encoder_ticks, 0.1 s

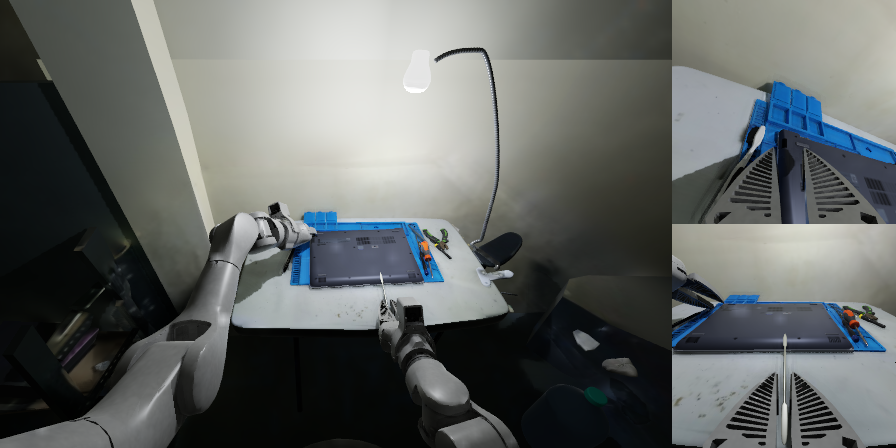R joints -80 -3 -16 -125 0 -31 -13, 516 -118 19, 90 5 -44, 6 -100 0, 16. L joints 20 0 -1 -71 -35 52 12, 784 114 42, 74 -27 -62, 6 -89 45, 33. Base. Camera 50 25 624, 81 0 -58, 0 -100 0
1135,2018,1869,628,2047,1701,1903,16,2277,2043,2036,1240,1653,2639,2186,33,0,0,2048

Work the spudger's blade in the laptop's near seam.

1154,2022,1869,638,2048,1692,1904,17,2277,2043,2036,1240,1653,2639,2186,34,0,0,2048
